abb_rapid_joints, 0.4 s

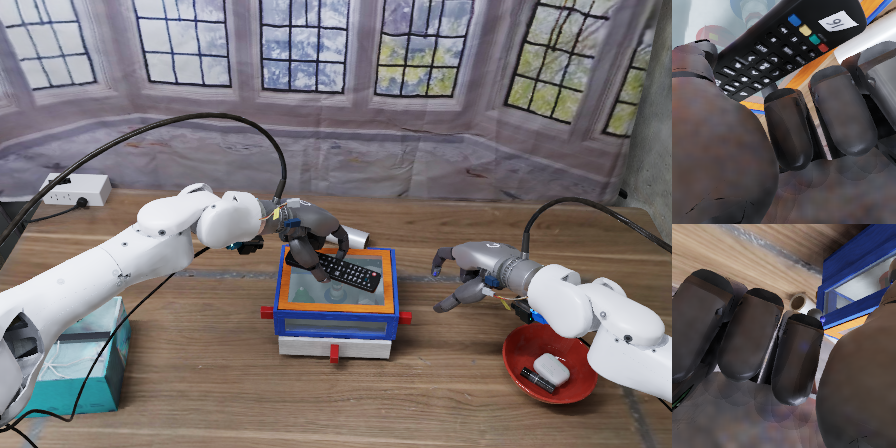R joints -22 -71 -50 -116 -9 -16 17, 592 -176 161, 11 30 -95, -99 6 -9, 59, tips -56 -127 238, -53 -201 238, -17 -140 136, 2 -141 135, 18 -144 125. L joints -9 42 76 -82 12 -8 -25, 633 20 171, -7 -16 -99, 93 -38 0, 41, tips -63 139 229, -62 193 229, -28 144 137, -6 148 132, 11 151 128. Camera -40 31 918, 72 -2 -69, 0 -100 3
T_ROB_R: MoveAbsJ [-22.3,-70.6,-50.2,-115.6,-8.9,-16.2,16.6], vmax, fine, tool0;
T_ROB_R: g_MoveTo 59.3;
T_ROB_R: Set_thumb [-55.9,-126.5,237.7];
T_ROB_R: Set_index [-52.5,-200.5,237.9];
T_ROB_R: Set_middle [-16.7,-140.1,135.6];
T_ROB_R: Set_ring [2.2,-140.6,134.7];
T_ROB_R: Set_little [18.1,-144.3,124.7];
T_ROB_L: MoveAbsJ [-9.3,42.1,75.7,-82.1,12.0,-7.8,-25.3], vmax, fine, tool0;
T_ROB_L: g_MoveTo 41.3;
T_ROB_L: Set_thumb [-62.9,139.4,228.7];
T_ROB_L: Set_index [-62.4,192.7,228.8];
T_ROB_L: Set_middle [-27.6,143.9,136.6];
T_ROB_L: Set_ring [-6.2,147.7,132.5];
T_ROB_L: Set_little [11.4,151.5,127.9];

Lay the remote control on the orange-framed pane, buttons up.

T_ROB_R: g_MoveTo 58.7;
T_ROB_R: Set_thumb [-56.0,-126.5,237.7];
T_ROB_R: Set_index [-52.6,-200.7,237.9];
T_ROB_L: MoveAbsJ [-9.1,38.9,76.3,-77.5,12.9,-9.1,-23.5], vmax, fine, tool0;
T_ROB_L: g_MoveTo 0.0;
T_ROB_L: Set_middle [-27.6,143.8,136.7];
T_ROB_L: Set_little [11.3,151.6,127.7];
